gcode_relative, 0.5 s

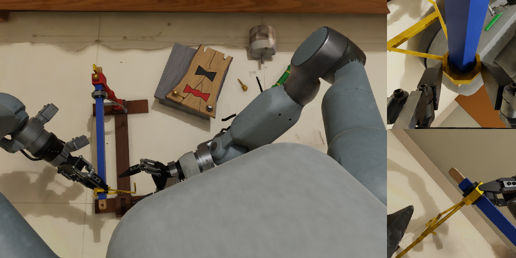R 198 163 284, 7 100 -2, 67 -3 74, 101. L 229 219 300, -74 -35 -58, -24 -66 71, 40. Camera 93 13 1203, 20 -9 -98, -41 -91 0

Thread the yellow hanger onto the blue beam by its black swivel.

T1 G91 G1 X0.0 Y0.0 Z0.0 A0.0 B0.0 C0.0 S101.3
T2 G91 G1 X0.3 Y-0.4 Z0.1 A0.0 B0.0 C0.2 S51.0
